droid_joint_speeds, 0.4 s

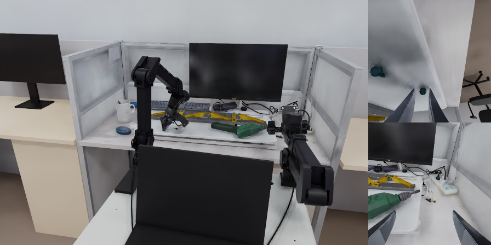R joints 6 2 2 -4 5 -6, 243 -293 111, 99 2 -11, 3 -99 11, 88. L joints -18 92 59 -57 -21 82, 274 282 17, 6 34 -94, -98 17 0, 21. Camera -964 -97 593, 90 20 -39, 22 -98 1

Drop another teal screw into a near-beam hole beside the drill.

[0.00, 0.00, 0.00, 0.00, 0.00, 0.00, 0.00, 0.00, 0.00, -0.01, 0.01, 0.00, -0.01, 0.79]
